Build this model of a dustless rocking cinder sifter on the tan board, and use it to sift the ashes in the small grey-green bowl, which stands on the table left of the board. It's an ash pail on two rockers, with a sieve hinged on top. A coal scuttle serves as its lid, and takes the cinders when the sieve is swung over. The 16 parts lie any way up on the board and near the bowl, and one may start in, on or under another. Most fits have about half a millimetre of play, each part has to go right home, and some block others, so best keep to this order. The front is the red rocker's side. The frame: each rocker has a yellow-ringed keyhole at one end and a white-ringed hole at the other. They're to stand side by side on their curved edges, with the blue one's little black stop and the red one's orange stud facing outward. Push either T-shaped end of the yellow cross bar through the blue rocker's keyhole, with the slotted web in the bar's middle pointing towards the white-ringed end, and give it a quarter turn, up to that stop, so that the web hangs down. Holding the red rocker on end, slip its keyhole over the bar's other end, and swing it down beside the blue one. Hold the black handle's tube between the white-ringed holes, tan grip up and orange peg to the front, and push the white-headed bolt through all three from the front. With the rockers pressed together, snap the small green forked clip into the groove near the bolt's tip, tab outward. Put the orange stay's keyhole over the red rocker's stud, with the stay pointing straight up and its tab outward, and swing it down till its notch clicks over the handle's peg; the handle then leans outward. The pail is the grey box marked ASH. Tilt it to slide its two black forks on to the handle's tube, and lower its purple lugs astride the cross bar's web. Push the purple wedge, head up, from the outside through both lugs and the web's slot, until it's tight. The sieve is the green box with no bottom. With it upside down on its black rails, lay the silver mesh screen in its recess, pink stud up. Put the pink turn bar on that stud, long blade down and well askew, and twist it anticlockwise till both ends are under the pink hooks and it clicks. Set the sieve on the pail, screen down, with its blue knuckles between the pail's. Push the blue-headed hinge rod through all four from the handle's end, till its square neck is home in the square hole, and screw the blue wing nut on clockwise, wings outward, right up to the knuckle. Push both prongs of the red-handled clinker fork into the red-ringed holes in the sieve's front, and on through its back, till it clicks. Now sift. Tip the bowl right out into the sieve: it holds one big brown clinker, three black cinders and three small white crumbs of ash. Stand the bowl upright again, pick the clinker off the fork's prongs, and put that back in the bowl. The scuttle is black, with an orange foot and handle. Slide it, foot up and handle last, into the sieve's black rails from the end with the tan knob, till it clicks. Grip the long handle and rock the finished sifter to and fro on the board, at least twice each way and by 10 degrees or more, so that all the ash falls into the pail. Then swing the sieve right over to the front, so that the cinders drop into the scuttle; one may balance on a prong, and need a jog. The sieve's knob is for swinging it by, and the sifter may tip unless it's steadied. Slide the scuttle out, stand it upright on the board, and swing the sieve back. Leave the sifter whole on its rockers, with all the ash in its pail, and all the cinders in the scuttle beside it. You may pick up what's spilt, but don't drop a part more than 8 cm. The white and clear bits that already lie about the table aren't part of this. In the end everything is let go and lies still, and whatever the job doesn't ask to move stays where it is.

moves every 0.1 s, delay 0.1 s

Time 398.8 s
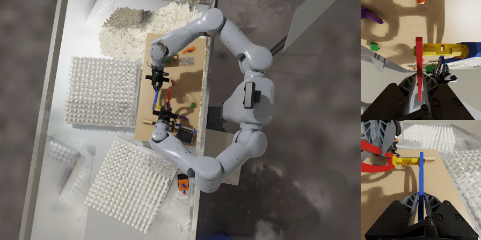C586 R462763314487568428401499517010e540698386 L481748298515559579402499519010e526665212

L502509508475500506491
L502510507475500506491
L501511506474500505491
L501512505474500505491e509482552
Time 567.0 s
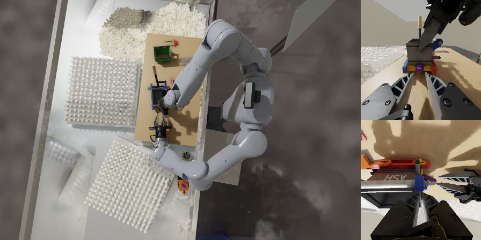C586 R465754292452588498509503400003e539653341 L467765280492521597600500508026e520692202

R512497500497489499498 L500497490
R513498500497487499498 L499499496
R512499501497489499498
R510500502497492499498
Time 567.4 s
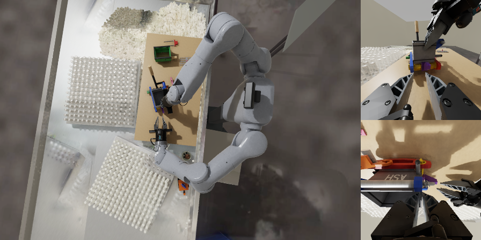C586 R470753291453587487526499403003e541651347 L467764276492521597600500508026e522692200

R506501502499496499498
R503501502
R502501502
R502501501
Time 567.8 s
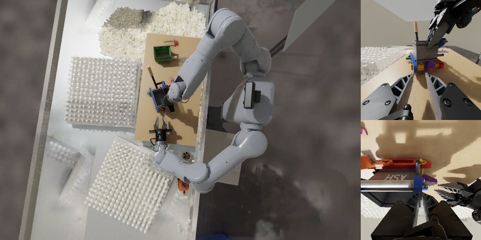C586 R471752292454587483531497405003e542651350 L467764276492522597600500508026e522692200

R501501501
R501501501
R501501501
R501501501
R501501501
R501501501
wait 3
R501501501500500500518
R500501501500500500518
R499500500500500500513
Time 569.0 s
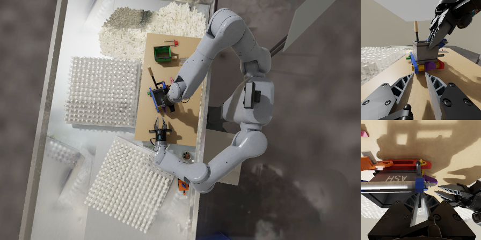C586 R472753292455588483531497405007e542651350 L467764276492522597600500508026e522692200

R498498499
R497498499
R497498499
R497498499
R498498499
R498498499
R497498499
R498498499
R498498499
R497498499
R498498499
R498498499
R497498499
R498498499
R498498499
R497498499
R498498499
R503489501499500501514
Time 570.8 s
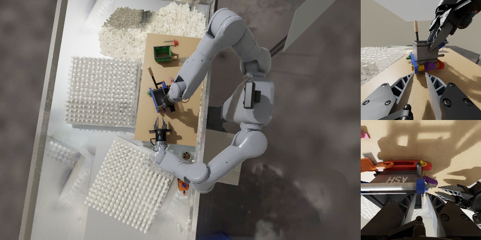C586 R472753292456588483531497405019e543650350 L467764276492522597600500508026e522692200

R507480503499500501514
R512465508496504500508
R515455513493507499500
R509461521484517497500
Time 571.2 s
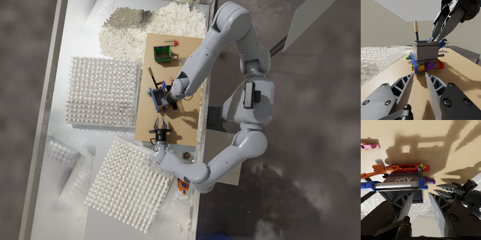C586 R477745295457589482527494404033e548647355 L467764276492522597600500508026e522692200

R503471527476526495500
R500482533474529493500
R499486533473529492500
R499492533473529492500
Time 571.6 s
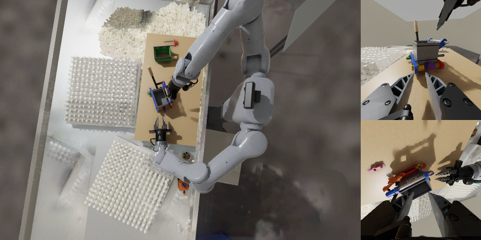C586 R480736305457585470491463408033e559648372 L467764276492522597600500508026e522692200

R499495533474529492500e526519539
R501500532474529492500e527522537
R500502533474529493500
R500506529476526493500
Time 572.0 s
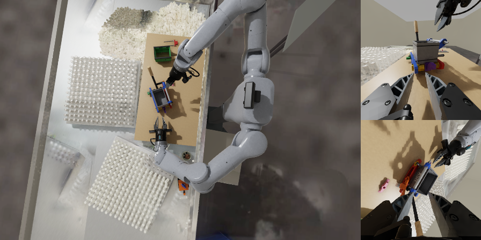C586 R481736318453578458452438438033e569656387 L467764276492522597600500508026e522692200

R500507526479523494500
R499507520485517496500
R499506514489512497500
R498503508494506499500
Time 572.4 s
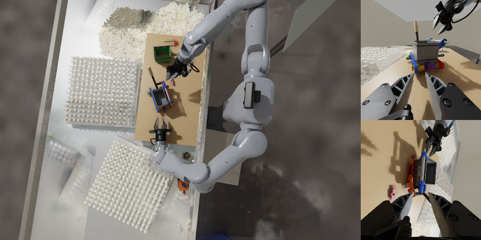C586 R482739327447571453433431472033e576667397 L467764276492522597600500508026e522692200

R498500504
R498498501
R498498501
R498498501
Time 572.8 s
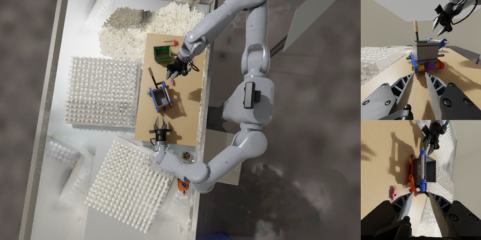C586 R482740328446569452432431477033e578669399 L467764276492522597600500508026e522691200

R498498501
R498498501
R497498502
R498499502
R498499501
R498499501
R498499501
R498499501
R498499501 L500489502498499500494
R498499501 L499479504496498499494
R498499501 L498461510492497498500
L497452514488496498500
L495445523482493498500
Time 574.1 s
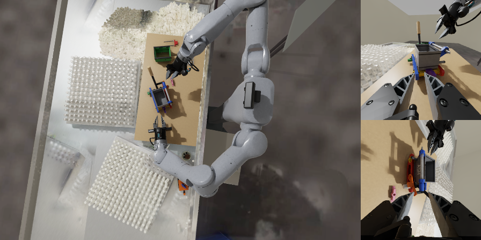C586 R481740328445569453432430477033e578669399 L466755278488531594599497513021e526680200

L496447529476491496500
L498466532475492496500e517449528
L497489529476493497500e507466534
L500507522484496497500
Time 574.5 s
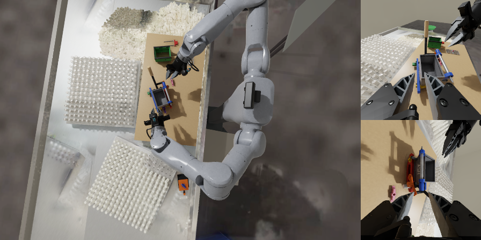C586 R481740328445569453432430477033e578669399 L463740288479561577596497528021e533658207

L501513517489498499500
L500511507494499499500
L502505504
hold
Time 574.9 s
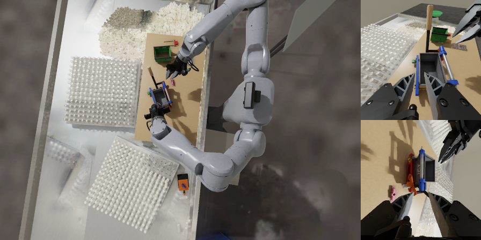C586 R481740328445569453432430477033e578669399 L463743293478571567595499532021e532654216

L501501501
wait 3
R493508495 L498509509
R486517491 L495516517
R487522489 L495520519
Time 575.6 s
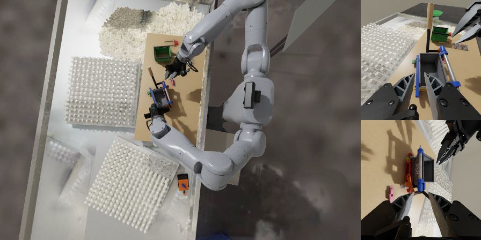C586 R479741327444568453433429478033e575668398 L462745295478571567595499532021e530655217

R489522489500499498500 L495518517
R492516491 L497514513
R494512494 L497510510
R497506496 L498505505
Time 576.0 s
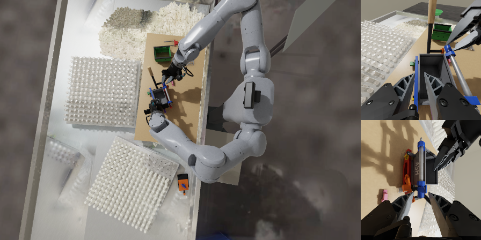C586 R474748323445569452432430477033e566667394 L460752301479571567595499531021e526659222

R500503498 L499502502
hold
hold
hold
R501500500500500500468 L500500501500499500479
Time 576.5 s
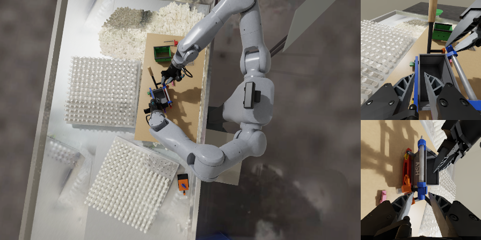C586 R474749323446569452432430477033e565667393 L460753301479571567595499531021e525660223

R501500500500500500468 L500500500500499500479
R501500500500500500481 L501500500500500500491
R501500500500500500486
R501501500500500500486
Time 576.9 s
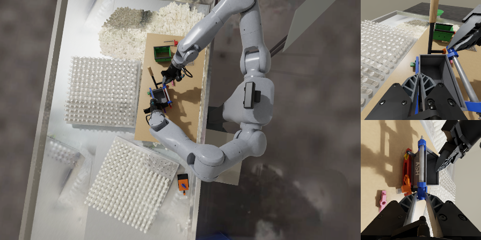C586 R474749323445569452432430477016e565667393 L460752302478571567595499532003e525660223

R501501500500500500486
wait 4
R499500502
R499500504
R498500507
R497500508
R496500510
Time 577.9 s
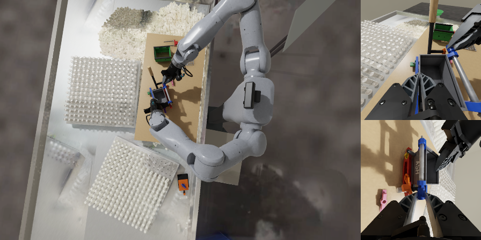C586 R474749324445569452432430477016e565668394 L460752302478571567595499532003e525660223

R495500513
R494500514
R494500514
R495500514
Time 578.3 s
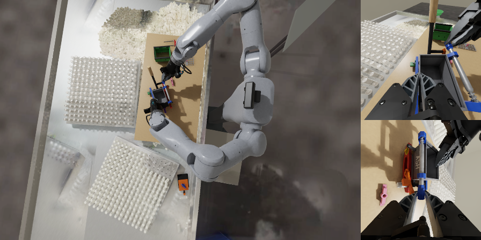C586 R472749328446569452432430477016e566668395 L460752302478571567595499532003e525660223

R495500514
R496500510
R498500505
R499500502
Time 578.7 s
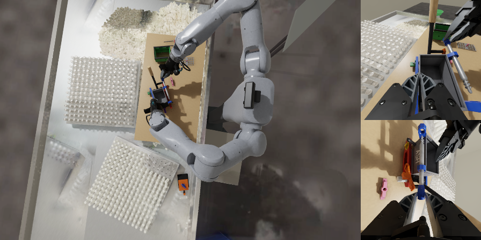C586 R471749332445569452432430477016e567669396 L460752302478571567595499532003e525660223

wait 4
R496500509
R494500517
R492500523
R492500523
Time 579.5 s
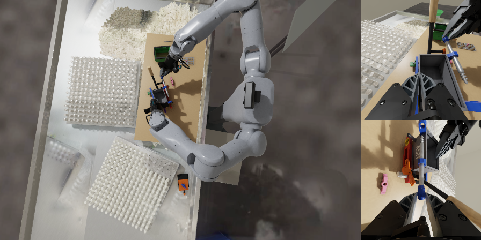C586 R469749336446569452432430477016e568670396 L460752302478571567595499532003e525660223

R492500523
R492500522
R493500519
R494500516
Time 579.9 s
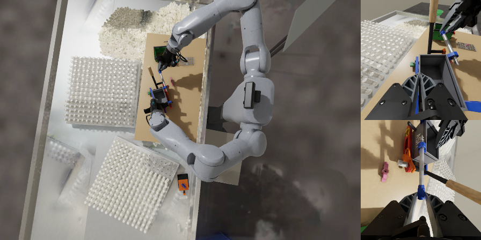C586 R467749345446569452432430477016e569671397 L460752302478571567595499532003e525660223

R495501513
R496501512
R496500511
R496500511
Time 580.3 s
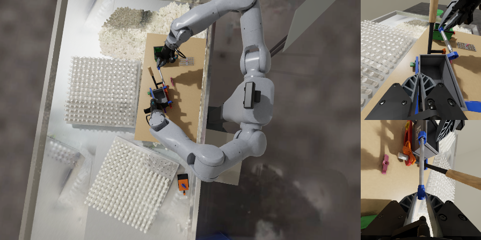C586 R465749350445569452432430477016e568672397 L460752302478571567595499532003e525660223

R496500511
R496501511
R497500507
R499500503
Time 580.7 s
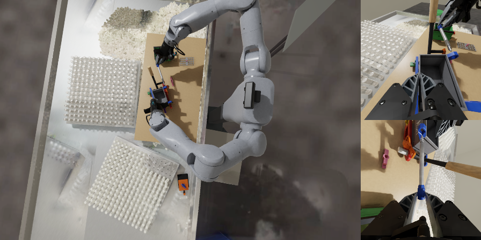C586 R463749354445569452432430477016e568673398 L460752302478571567595499532003e525660223

hold
hold
L500500500500500500518
L500500500500500500518
L500500500500500500514
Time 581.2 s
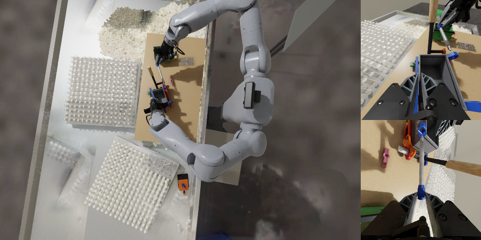C586 R463749354445569452432430477016e568673398 L460752302478571567595499532006e525660223

hold
hold
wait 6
R511495503503497495490 L502494494
R523490506506495490490 L504488489
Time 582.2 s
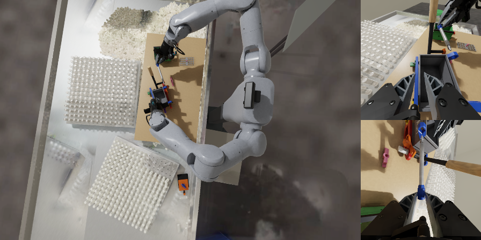C586 R464749355447570452431432476016e568672397 L460752301478571567595499532020e525659222

R536491507512491483490 L505481483
R549499505516487476490 L506478480
R549518499518485473490 L505481483
R545536493519485473490 L503485487
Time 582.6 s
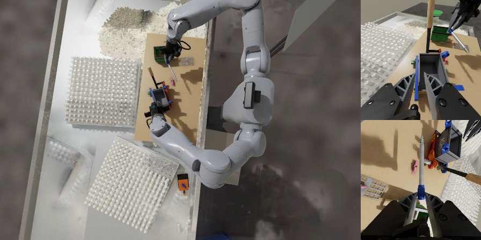C586 R482749357477589460420459456016e567666393 L462745295478571567595499532020e530656218

R536547488516487477490 L502493493
R526547485512490481490 L500497497
R517537488508494487490
R510528491505495492490
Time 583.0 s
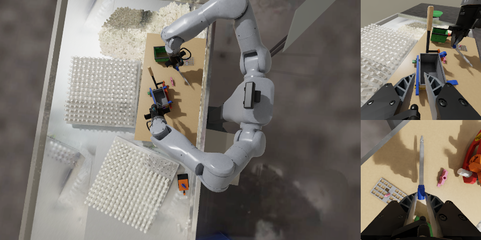C586 R495765353510597477421494439016e553663383 L463743293478571567595499532020e532654216

R504514495503498497490
R501506497e494499493
hold
hold
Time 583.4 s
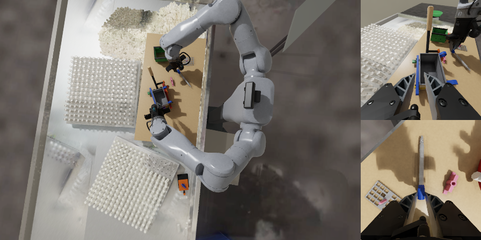C586 R496771351514597481422499437016e548664380 L463743293478571567595499532020e532654216

hold
hold
R501503499
R501506499500500499490
R501508500
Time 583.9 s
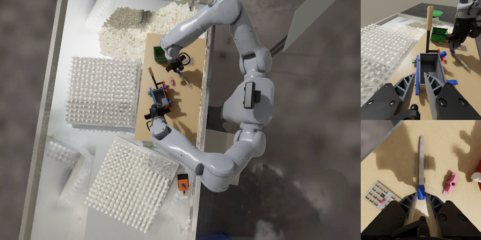C586 R496771351514597481422499437016e548664379 L463743293478571567595499532020e532654216

R500508500
R499505500
R499502501
hold
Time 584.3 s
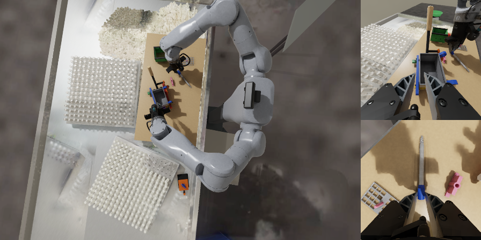C586 R496773351515597481422500437016e546665379 L463743293478571567595499532020e532654216

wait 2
R500500500500500499519
R500500500500500499519
R500500500500500500515
hold
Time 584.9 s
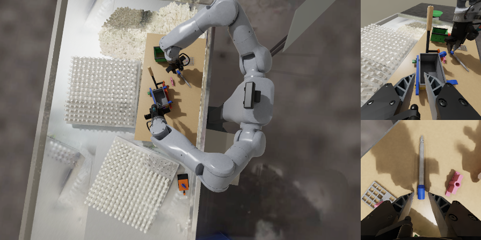C586 R496774351516597481422501437032e546665378 L463743293478571567595499532020e532654216

hold
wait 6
R498491502
R496481503
R485470509503505502500
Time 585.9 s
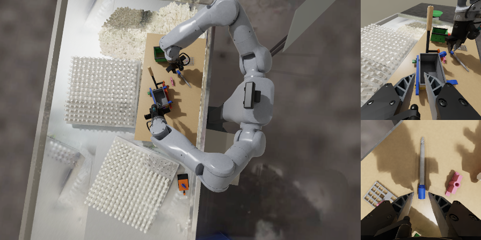C586 R496772351516597482422501437033e547664378 L463743293478571567595499532020e532654216

R476463514507509504500
R462462521513515506500
R454465525517519507500
R449472528519521508500
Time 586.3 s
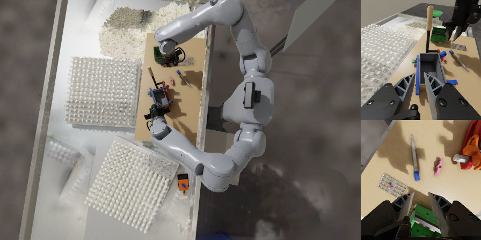C586 R485758358509599492413504452033e547660374 L463743293478571567595499532020e532654216

R447478529519522508500
R453490527518520506500
R458498523516518506500
R470504516512513504500
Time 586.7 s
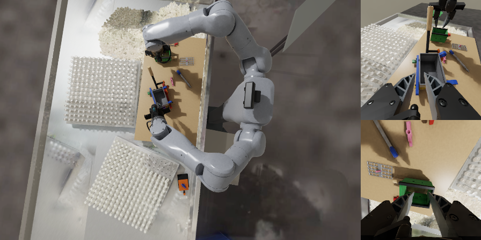C586 R466750370499599516402502482033e539661364 L463743293478571567595499532020e532654216

R479506511508509502500
R490505505504504501500
R496503501
hold
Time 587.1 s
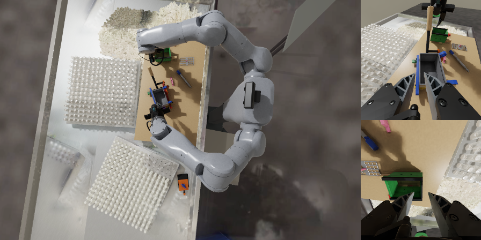C586 R459752374498597526400500492033e533666358 L463743293478571567595499532020e532654215

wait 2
R500511503500500499491
R501522506501500499491
R502528507501500499495
R502526507
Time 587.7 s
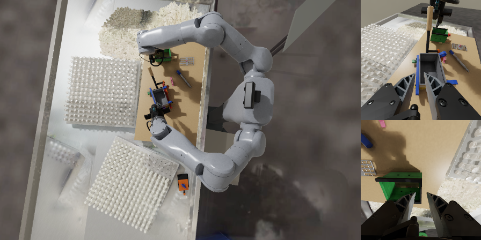C586 R458757375498596527400501492025e532669358 L463743293478571567595499532020e532654215

R502520506
R501514505
R500507503
R500503502
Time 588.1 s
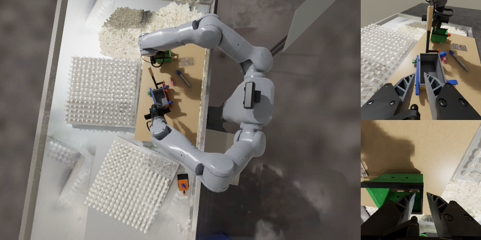C586 R459764377499596527400501492025e530672359 L463743293478571567595499532020e532654215

R500500501
hold
R500500501500500500476
R500500501500500500476
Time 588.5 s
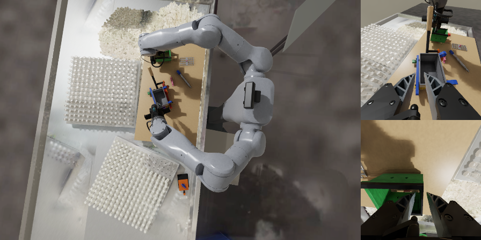C586 R459764377499596527400501492018e530672359 L463743293478571567595499532020e532654215

R500500501500500500489
R500500501500500500495
R500500501500500500495
R500500501500500500495
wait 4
R501490499 L494492492501499498540
